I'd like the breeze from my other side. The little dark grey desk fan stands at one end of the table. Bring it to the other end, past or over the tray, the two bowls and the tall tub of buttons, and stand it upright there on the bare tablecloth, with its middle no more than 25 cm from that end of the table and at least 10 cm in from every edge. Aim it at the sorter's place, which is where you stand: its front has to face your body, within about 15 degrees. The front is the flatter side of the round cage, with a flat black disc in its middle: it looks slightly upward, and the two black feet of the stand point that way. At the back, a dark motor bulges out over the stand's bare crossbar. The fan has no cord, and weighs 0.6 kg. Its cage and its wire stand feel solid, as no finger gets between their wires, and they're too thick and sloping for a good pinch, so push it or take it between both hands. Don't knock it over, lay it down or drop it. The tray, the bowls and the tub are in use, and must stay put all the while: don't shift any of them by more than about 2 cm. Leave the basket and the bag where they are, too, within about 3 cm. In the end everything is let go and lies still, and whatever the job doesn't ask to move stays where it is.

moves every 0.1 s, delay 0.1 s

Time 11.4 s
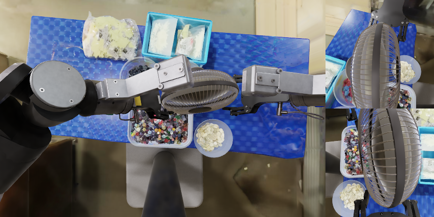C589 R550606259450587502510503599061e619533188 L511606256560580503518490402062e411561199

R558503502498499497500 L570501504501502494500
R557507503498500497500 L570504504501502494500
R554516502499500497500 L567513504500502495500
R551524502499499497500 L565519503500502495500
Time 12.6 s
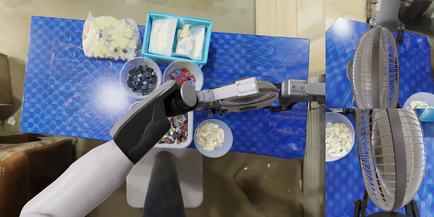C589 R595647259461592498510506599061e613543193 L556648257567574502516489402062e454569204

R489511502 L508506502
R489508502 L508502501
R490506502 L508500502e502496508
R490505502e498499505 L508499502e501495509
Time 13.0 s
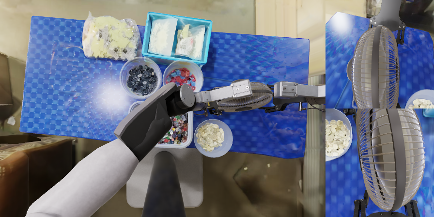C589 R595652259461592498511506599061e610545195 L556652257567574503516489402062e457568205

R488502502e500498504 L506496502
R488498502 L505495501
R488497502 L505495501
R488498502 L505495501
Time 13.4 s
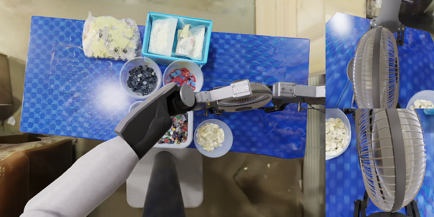C589 R595653259461592498511506599061e610545196 L556653257567574503515489402062e457567206

R488498502 L505495501
R488498502 L505495501
R488498502 L505495501
R488498502 L505495501
R488498502 L505495501
R488498502 L505495501
R488498502 L505495501
R488498502 L505495501
R488498502 L505495501
R496498501501499502509 L501497500501501499508
R504498500501499502509 L496498499501501499508
R506490500500504502506 L494491499501500498505
R507481502499510500500 L490489498
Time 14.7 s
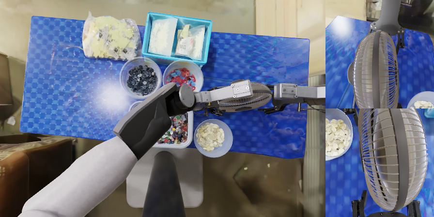C589 R595650259458591500515507599070e613542193 L555649257569572504515491402069e451569204

R504467500498522500500 L480478496501498500500
R500458497497532501500 L471468494501496499500
R495458491495537501500 L457468490502494497500
R487463488494539501500 L448471488503493496500e439503467
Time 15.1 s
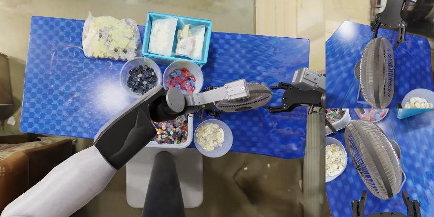C589 R593636260458590514555512583070e620533184 L546637256571570510521493403069e438570198

R481470485494539500500 L441478485503492497500e440498461
R477476483494539500500 L439481485504492497500
R473483484494537501500 L438485485503491497500
R483492487495522500500 L462494490501495499500
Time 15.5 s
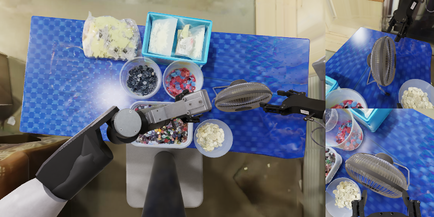C589 R584625257470590531592519535070e626520175 L522627253573564524534497406069e416569184

R480493488495522500500 L462494490502495499500
R475492495495536501500 L450487490503493497500
R464494494495540502500 L436489487502492498500
R461502497495540502500e478567482 L442490488502494498500
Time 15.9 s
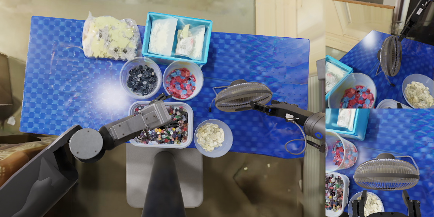C589 R576623254485593534597520487070e623526172 L504620250573559534543499410069e402561172

R457506501496540504500e463585483 L447492488502496499500e472471469
R456513505497542505500 L461496490e482479477
R458519509496541505500 L473499492499498501500
R460526511496538505500 L487501495
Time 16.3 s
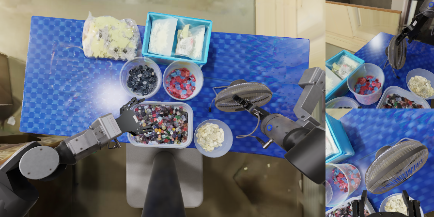C589 R561629254504595532571520432070e607553170 L488616248573557539547500412069e393553163

R464530512497536504500 L494504497
R474526509497525502500 L498504498
R481520507498515502500e473514516 L498504498
R494509505499508500500e491504510 L498504498
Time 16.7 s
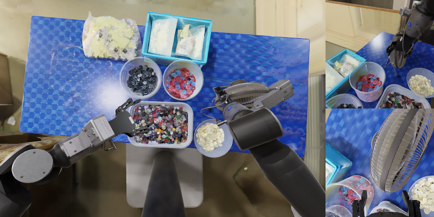C589 R550640258511596525538519410070e589569175 L487616248572557539548500412069e392551162

R499501503 L498504498
R502499503 L498504499
R502499502 L499502499
R503499501
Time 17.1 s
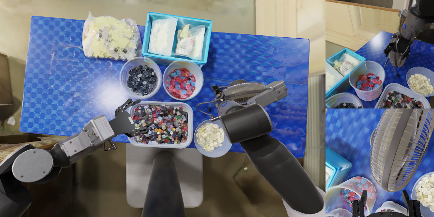C589 R550641258512596524537519409070e587569177 L487617247572557539547500412069e392551162

R503499501
R502499501
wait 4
R504508498501499500495
R507515495501499500495
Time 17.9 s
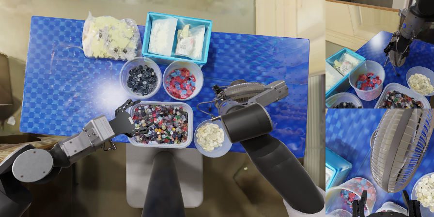C589 R550641259512596526537520409068e588569177 L487617247572557539547500412069e392551162

R512520491499498500500
R514520492
R520513500
R523506506499502499500e512493505
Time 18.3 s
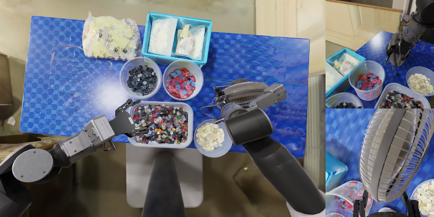C589 R555648257511596525539520410065e590568175 L487617247572557539547500412069e392551162

R527501512500503499500e513492508
R532500515501503499500
R534500517501504499500
R535500517500504499500
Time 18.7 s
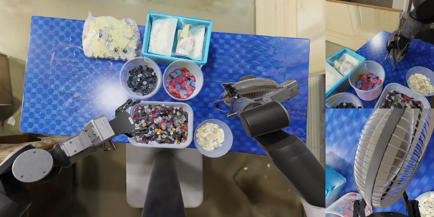C589 R566648262512596525535520408066e593566178 L487617247572558539547500412069e392551162

R527500524500508499500
R519500532500513499500
R513500536501516500500
R514499536501516500500
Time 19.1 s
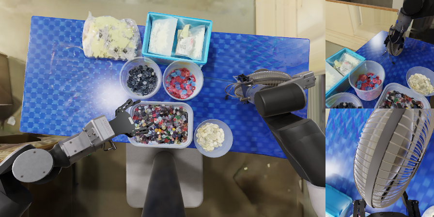C589 R575648273517596523520519404065e591566185 L487617247572557539547500412069e392551162

R517499534500516500500e487498532
R518499533501516500500e488496533
R521498532501515499500
R521500530500515500500
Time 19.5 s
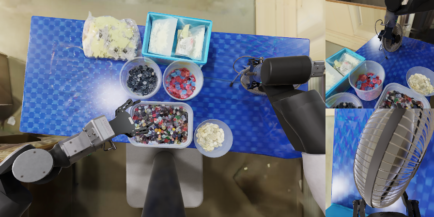C589 R583648285522596518498519402065e585565198 L487617247572558539547500412069e392551162

R524499529500516500500
R525499528501516500500
R527499526501516500500
R528499523500516500500
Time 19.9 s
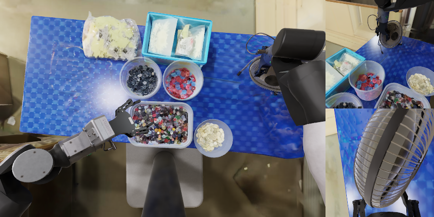C589 R594648296526596513475520405066e579561211 L487617247572558539547500412069e392551162

R524499518500513500500
R519498514500510500500
R509499508500506500500
R502499503
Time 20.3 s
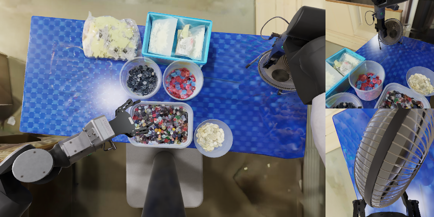C589 R602648301527596509462520410065e575555221 L487617247572557539547500412069e392551162

hold
hold
hold
R492498505500500500505
R485495510500500500505
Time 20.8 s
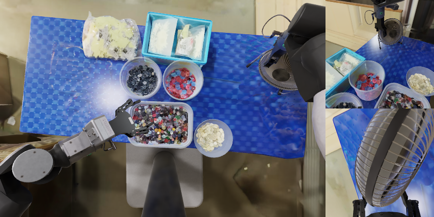C589 R601648301527596509461519410066e575554222 L487617247572558539547500412069e392551162

R479478508
R477463502
R484458495
R491458488
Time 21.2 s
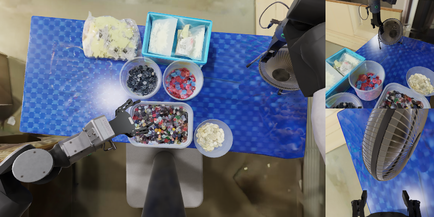C589 R593635303527596508460519410070e579553220 L487617247572558539547500412069e392551162

R497467488
R509473490500497495500
R506485496500498497500
R505494500
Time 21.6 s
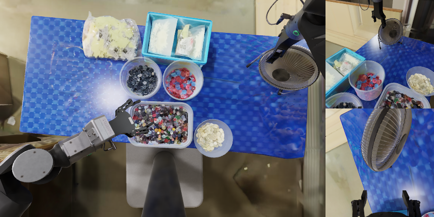C589 R592624299527596509461520410070e591548218 L487617247572558539547500412069e392551162

hold
hold
hold
hold
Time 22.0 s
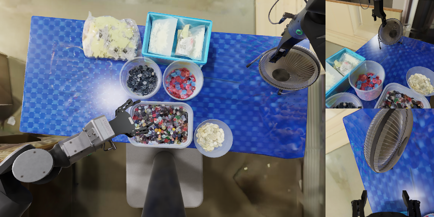C589 R592624299528596509462520410070e592547218 L487617247572558539547500412069e392551162

hold
hold
hold
hold
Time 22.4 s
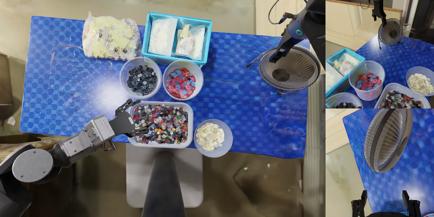C589 R592624299528596509462520410070e592547218 L487617247572558539547500412069e392551162

hold
hold
hold
hold
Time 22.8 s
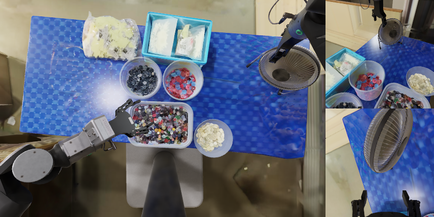C589 R592624299528596509462520410070e592547218 L487617247572558539547500412069e392551162

hold
hold
hold
hold
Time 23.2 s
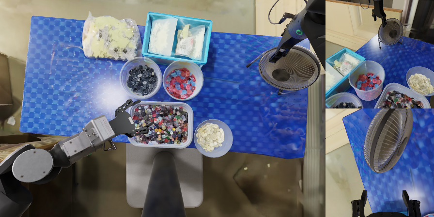C589 R592624299528596509462520410070e592547218 L487617247572558539547500412069e392551162

done
